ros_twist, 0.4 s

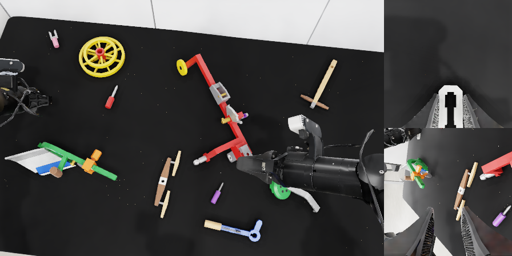R 288 -95 164, 20 82 -53, 17 -56 -81, 24. L 453 413 14, 50 2 -87, 5 -100 1, 21. Camera 103 -8 800, 36 3 -93, 9 -100 0

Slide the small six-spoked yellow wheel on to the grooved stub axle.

right_twist: {linear: {x: 0.000, y: 0.000, z: 0.000}, angular: {x: 0.00, y: 0.00, z: 0.00}}
right_gripper: {position: 0.024}
left_twist: {linear: {x: -0.001, y: 0.000, z: 0.000}, angular: {x: -0.01, y: 0.00, z: 0.01}}
left_gripper: {position: 0.033}
